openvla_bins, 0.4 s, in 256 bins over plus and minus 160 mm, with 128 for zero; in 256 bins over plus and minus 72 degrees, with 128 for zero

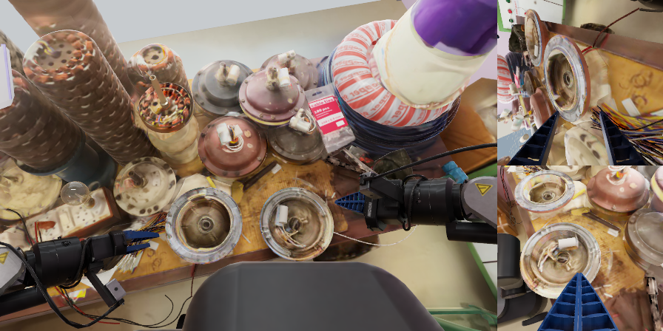R 220 89 680, -68 10 72, 26 -89 37, 0. L -242 183 693, 71 0 70, -58 57 58, 53. Camera 808, 0 -38 -92

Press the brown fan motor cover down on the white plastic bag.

128 128 128 128 128 128 0 128 128 128 128 128 128 136
